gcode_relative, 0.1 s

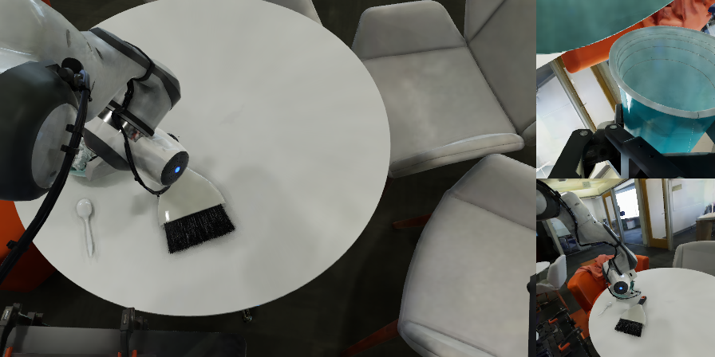R 646 70 159, 62 75 -24, -61 65 45, 72. Camera 58 -342 928, 46 -1 -89, 1 -100 1

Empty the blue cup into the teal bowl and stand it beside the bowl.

G91 G1 X0.6 Y-2.9 Z1.1 A1.0 B1.4 C-0.7 S71.9
